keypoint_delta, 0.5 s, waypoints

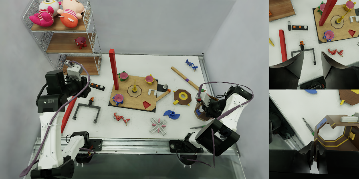R 441 797 310, -32 93 16, 45 1 89, 4. L -238 660 397, 32 57 76, 94 -11 -32, 46. Camera 953, 2 86 51, 100 -3 0

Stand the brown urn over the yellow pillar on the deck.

R341420588506502515497497509 L500500500496500501504499498
